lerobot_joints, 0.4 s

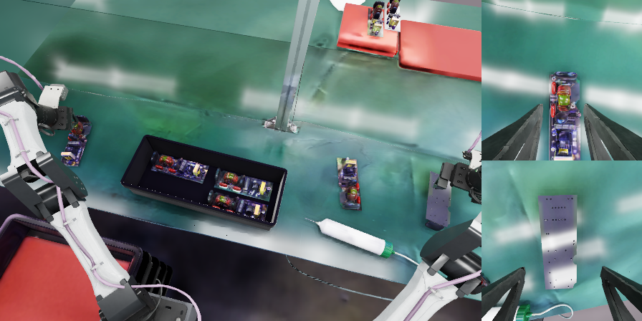R joints -29 150 152 -85 0 -17, 453 -486 107, 11 -6 -99, -23 -97 4, 88. L joints 48 156 153 -62 15 34, 440 651 85, 46 12 -88, 19 -98 -3, 47. Camera 53 4 814, 45 11 -89, 23 -97 0
{"right_j1.pos": -29.3, "right_j2.pos": 149.8, "right_j3.pos": 151.9, "right_j4.pos": -85.0, "right_j5.pos": 0.0, "right_j6.pos": -16.6, "right_grip.pos": 98, "left_j1.pos": 48.0, "left_j2.pos": 156.5, "left_j3.pos": 153.3, "left_j4.pos": -62.4, "left_j5.pos": 15.2, "left_j6.pos": 34.1, "left_grip.pos": 53}

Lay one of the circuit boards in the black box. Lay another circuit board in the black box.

{"right_j1.pos": -29.0, "right_j2.pos": 156.0, "right_j3.pos": 152.6, "right_j4.pos": -83.2, "right_j5.pos": -0.9, "right_j6.pos": -16.7, "right_grip.pos": 99, "left_j1.pos": 47.9, "left_j2.pos": 159.7, "left_j3.pos": 151.1, "left_j4.pos": -58.4, "left_j5.pos": 14.9, "left_j6.pos": 33.6, "left_grip.pos": 54}
